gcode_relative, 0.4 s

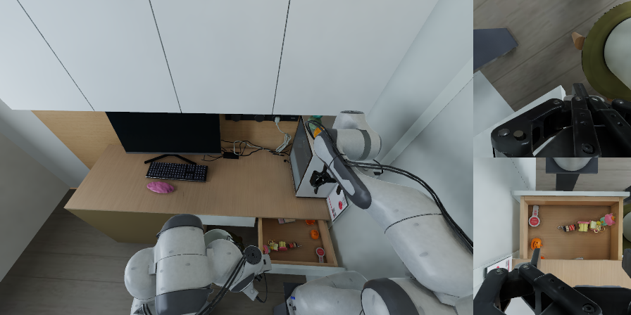R 338 -339 421, -32 0 -95, 0 100 0, 87. L 109 -40 -25, -2 0 -100, 58 82 -1, 1. Camera -79 2 1111, 66 5 -75, 5 -100 -2

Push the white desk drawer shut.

T2 G91 G1 X4.4 Y-43.9 Z-0.3 A0.2 B-0.3 C2.4 S1.0
